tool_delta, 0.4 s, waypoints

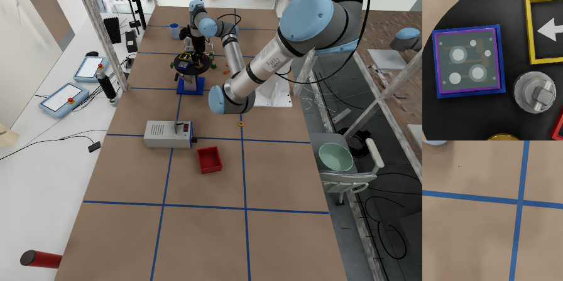R -74 851 1883, 4 100 -2, -7 3 100, 87. L -63 807 1100, 0 100 0, 41 0 91, 53. Camera 1048, 1 83 55, 100 -1 0

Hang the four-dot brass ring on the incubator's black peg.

L500500517500500500501
